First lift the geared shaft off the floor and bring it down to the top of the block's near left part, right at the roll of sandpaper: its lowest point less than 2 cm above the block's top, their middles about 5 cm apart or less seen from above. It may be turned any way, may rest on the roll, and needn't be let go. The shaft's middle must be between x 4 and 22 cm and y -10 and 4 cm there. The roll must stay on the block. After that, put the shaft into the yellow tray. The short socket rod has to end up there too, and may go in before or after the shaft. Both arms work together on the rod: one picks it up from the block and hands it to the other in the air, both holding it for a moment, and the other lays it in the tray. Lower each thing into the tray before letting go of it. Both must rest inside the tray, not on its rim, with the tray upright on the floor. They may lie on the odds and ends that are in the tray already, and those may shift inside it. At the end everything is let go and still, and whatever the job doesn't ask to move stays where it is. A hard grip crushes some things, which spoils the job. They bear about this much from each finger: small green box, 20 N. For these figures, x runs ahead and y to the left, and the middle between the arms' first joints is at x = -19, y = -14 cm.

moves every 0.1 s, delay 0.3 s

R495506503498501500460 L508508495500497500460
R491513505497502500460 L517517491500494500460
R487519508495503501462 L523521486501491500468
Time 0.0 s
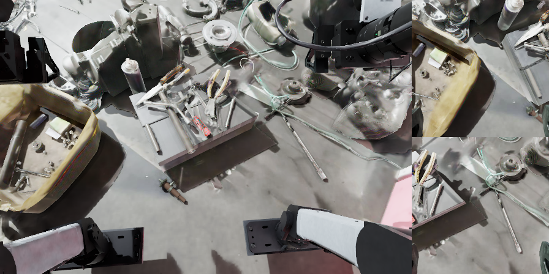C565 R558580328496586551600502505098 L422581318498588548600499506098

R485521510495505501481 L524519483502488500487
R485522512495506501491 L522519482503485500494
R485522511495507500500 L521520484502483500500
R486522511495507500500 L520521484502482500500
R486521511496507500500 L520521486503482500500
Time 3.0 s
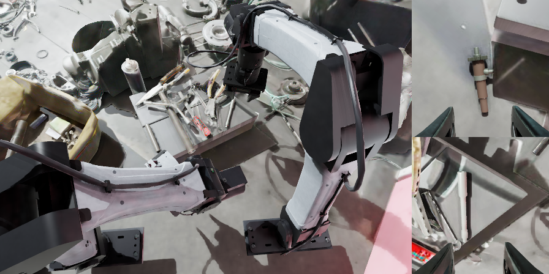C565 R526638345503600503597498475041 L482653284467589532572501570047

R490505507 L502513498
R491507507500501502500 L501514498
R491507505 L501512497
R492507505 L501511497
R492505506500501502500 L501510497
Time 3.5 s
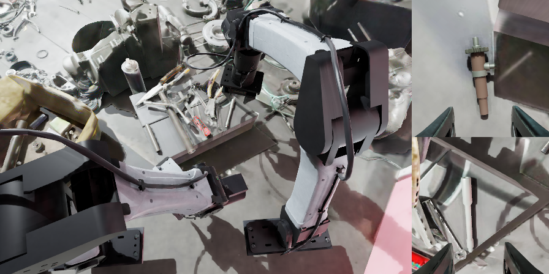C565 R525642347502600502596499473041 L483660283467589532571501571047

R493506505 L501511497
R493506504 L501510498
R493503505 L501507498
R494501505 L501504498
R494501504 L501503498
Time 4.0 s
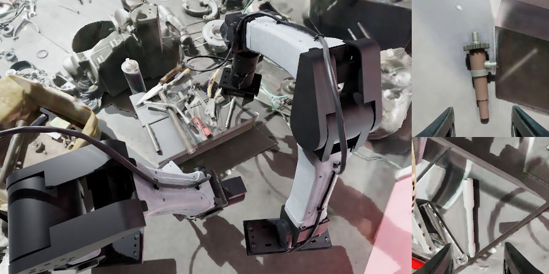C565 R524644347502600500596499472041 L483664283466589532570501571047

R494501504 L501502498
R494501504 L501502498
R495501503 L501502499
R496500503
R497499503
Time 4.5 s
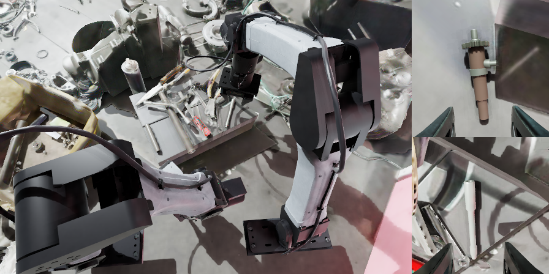C565 R524645347501600501596499472041 L484665283467589532570501571047

R498498503
R498497503
R499498502
R499499501
hold
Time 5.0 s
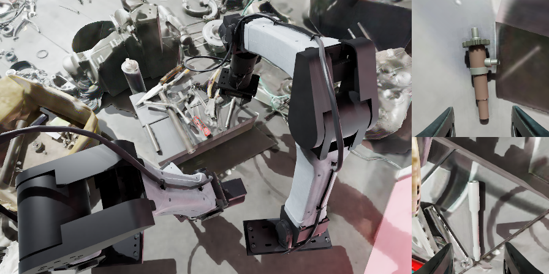C565 R523645348500600500596500472041 L484666283467589532570501572047

hold
R501508506500501500492 L499509501
R502516511500501499492 L497518501
R503524512 L492524502500499501500
R506527510 L490525503
R506525508 L490523505
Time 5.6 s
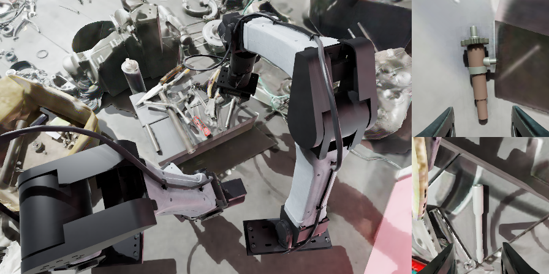C565 R522646349500600502596501472035 L484668283468589532570499572047

R506523505 L490520507
R507519501 L489515507
R508517497 L490511507
R509514495497500499500 L492506506
R509514495497500499500 L493504505
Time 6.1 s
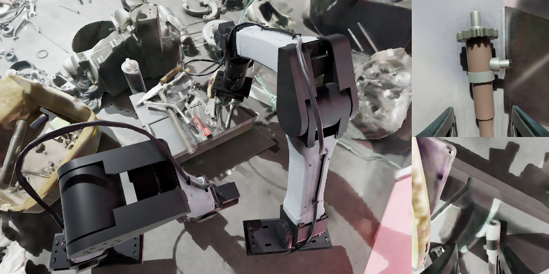C565 R520656354500600503596501472034 L482678283468589532569499572047

R510514494497500499467 L493504505500500502460
R510514494497500499467 L493504505500499502460
R508514492496500499489 L495504504500499502475
R509515488494500498500 L495504503499499502484
R510515488494500498500 L495504504499499502484
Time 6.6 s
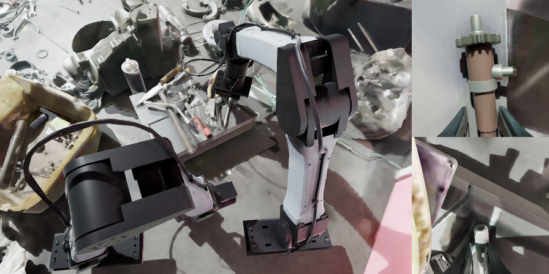C565 R521656356500600505596502472006 L481679284467589533570499571021

R510514488494500498500 L496504504499499501484
R510511493494500498500 L496489503
R512507497494500498500 L495474503
R512504503495500498500 L498460504
R512503504496500497500 L505462508502499497490
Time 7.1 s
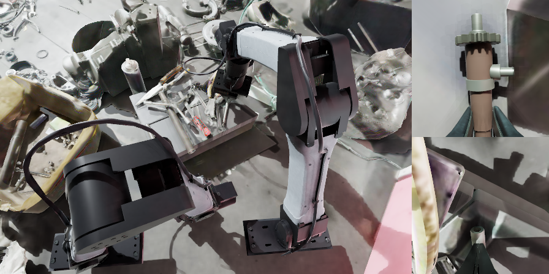C565 R520656356498600506596504471000 L481679284467589533570499571017

R513482507498500497500 L510450511504500496490
R514461509499500497500 L510437511503500497490
R511442517502500498500 L513424512504500495490
R506429525507499499500 L517421514506500492490
R504449521508499499500 L514445513505500493490
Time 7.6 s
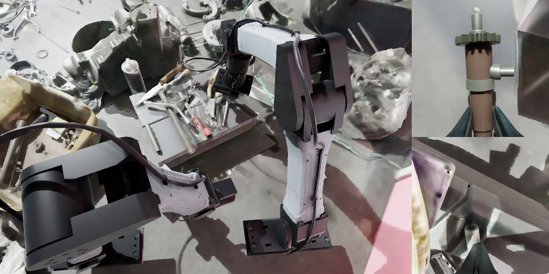C565 R522655354499600497596500471000 L477666282461588528569507572017

R505474514506499499500 L511469511505500494490
R507490507503500498500 L507485510504500497490
R507491506503500498500 L503488508503500498490
R506490506503500499500 L504488509503500498490
R506489506504500499500 L504488508503500498490
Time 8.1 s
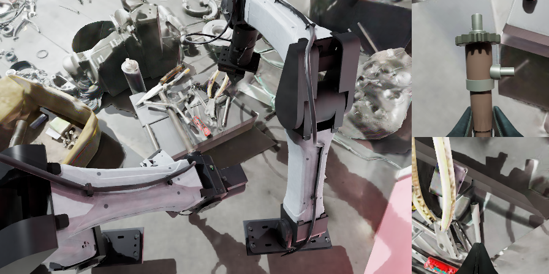C565 R522638359499600498596501472000 L480647283465589530569503572017

R505491505503500499500 L504489508503500497490
R504492503 L503491507503500498490
R501493502 L501494505
R501496501 L500497503
R500497500 L499499502
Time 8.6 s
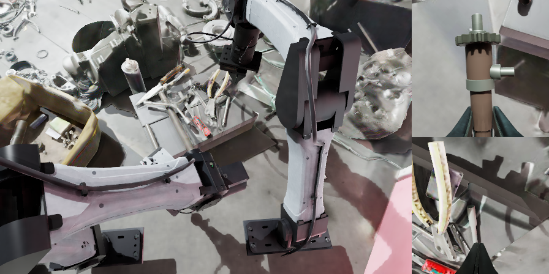C565 R524637360500600499596500471000 L481645284466589530569501573017

R500497499
R500497499
R500497500
R500497500
R500497500
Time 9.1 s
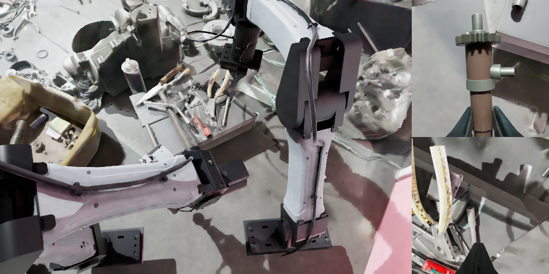C565 R524637360500600500596500472000 L481644285467589532569500572017

R500497500
R500497500
R500497500
R499497500
R499498500
R499498500
R499498500
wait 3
R498504498500500500526 L498499512501504501490
R496509496500499500526 L495497524503508502490
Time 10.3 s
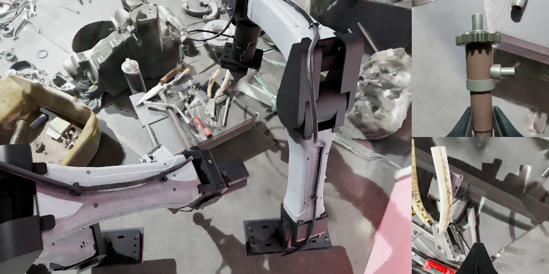C565 R524636360500600501596500472000 L481644285467589532569500572017

R494515492500499500517 L494495536505513504490
R492522488499498500500 L493494541506516505490
R491525486498498499500 L491494542506518507490
R488526485497497499500 L490494542506519508490
R488526486498497500500 L488496541506520510490
R490526487 L487498540505521511490
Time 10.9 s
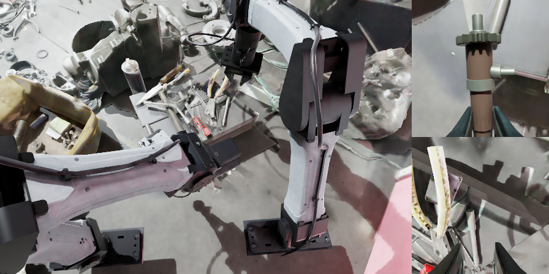C565 R524639360500600503596501472026 L479643296469587538575498567017

R493518489 L487501524502516511490
R493516490 L488509518501515510490
R492516492 L491515516502513508490
R492517491 L491518517502511507490
R493514491 L491515508500508508490
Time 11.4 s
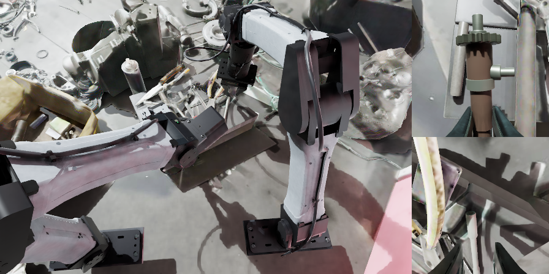C565 R522647357500600502597501474026 L477640312473582551586497551017

R493513492 L492518503498506507490
R494514493 L493521500498503506490
R494515492 L493524499498502505490
R494515491 L494523498498501505490
R494514491497500499500 L494521498498501504490
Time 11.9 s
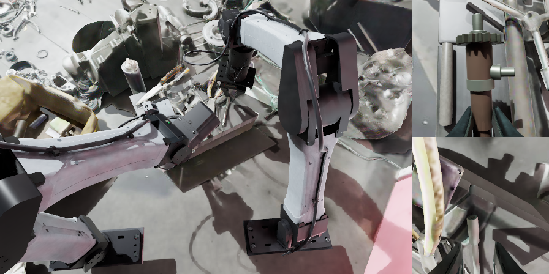C565 R522649357499600503597501475026 L476643318477579556591497542017

R494514492 L494520498498500504490
R494515492 L494520498498500503490
R494516492 L494520498499500503490
R495516491497500499500 L494517497499500503490
R495515491497500499500 L494514496498500504490
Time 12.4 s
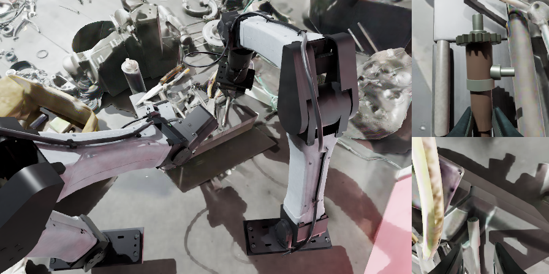C565 R522650357499600503597502475026 L475647319476579556591499541017

R496514491496500499500 L494512496498500503490
R495513492497500499500 L495511497499500503490
R495513492497500499500 L495510497499500503490
R496512493497500499500 L495511497499500503490
R498509495 L496509497499500503490
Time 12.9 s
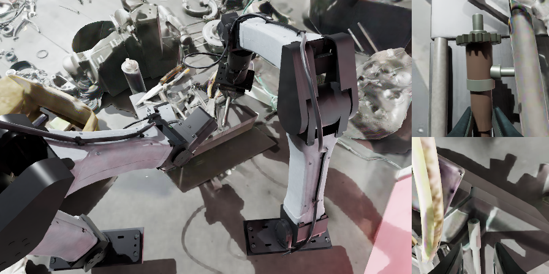C565 R521651357499600504597502475026 L475649319476579556591499541017

R500508497 L497505498
R501508498
R501507498
R500505499
R500503499
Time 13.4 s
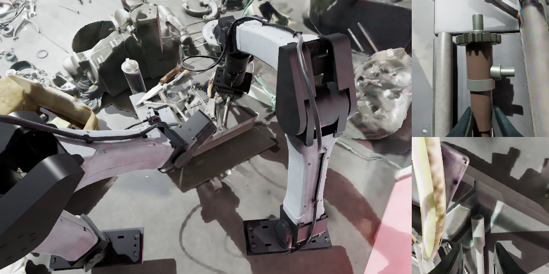C565 R520653355500600502597501475026 L474652319474579555591502541017

hold
hold
hold
R500503501500499500500
R499506501500498500500
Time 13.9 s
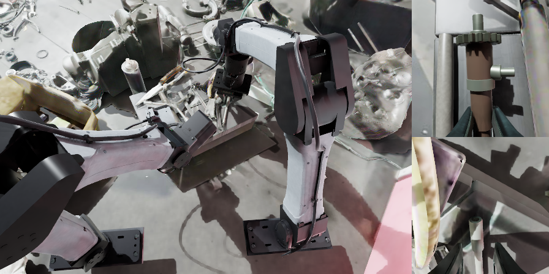C565 R520654355500600501597500475026 L474652319474579555591502541017

R499507500
R500508499
R500508499
R500506499
R500505499
R500505500
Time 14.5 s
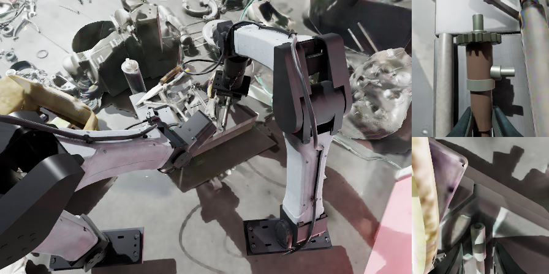C565 R520656355500600501597500475026 L474652319474579555591502541017

R500505500
R501507499
R500500500500500500500
hold
hold
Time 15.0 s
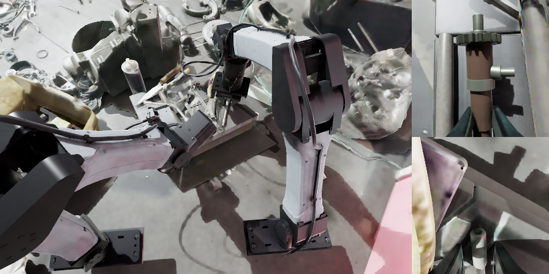C565 R520658355500600501597500475026 L474652319474579555591502541017

hold
R500500500500500500474
R500500500500500500474
R500500500500500500492
R500500500500500500494
R500500500500500500494
R500500500500500500494
hold
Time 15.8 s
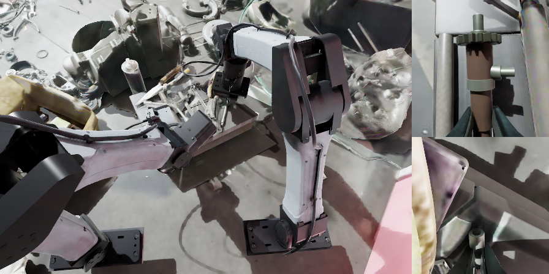C565 R520658355500600501597500475008 L474652319474579555591502541017

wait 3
R500496500
R500491500
R500481501
R500471502
R498455507503500501493
R496443512506500502493
R496437514508500503493
R496435514509500503493
R496447512509500503493
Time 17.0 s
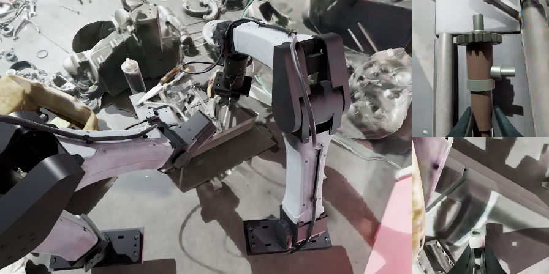C565 R521653352502600495597497475008 L474652319474579555591502541017

R496459512509500503493
R498470508508500503493
R498474507507500502493
R498475506507500502493
R498475506507500502493
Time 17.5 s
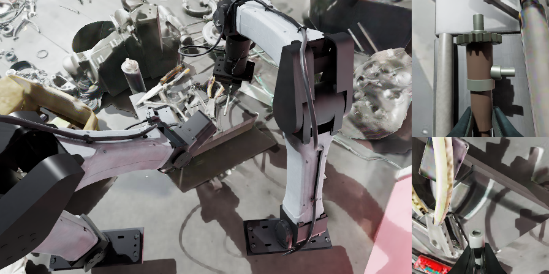C565 R520642354502600496597497475008 L474652319474579555591502541017

R498477506507500502493
R499483505505500502493
R500492502
hold
R501503499
